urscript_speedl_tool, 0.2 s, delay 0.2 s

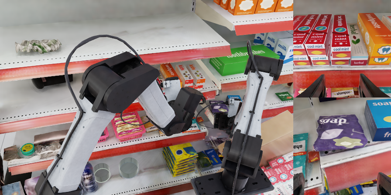R 347 743 782, -3 48 88, 100 7 -1, 82. L 62 545 681, -23 23 95, 97 -1 24, 39. Camera 605, 0 63 78, 100 0 0

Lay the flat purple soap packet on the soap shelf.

speedl(in_tool([0.008, -0.002, -0.001, 0.00, 0.02, -0.01]), a=5) # right
rq_move(42) # right
speedl(in_tool([0.000, 0.000, 0.000, 0.00, 0.00, 0.00]), a=5) # left
rq_move(156) # left
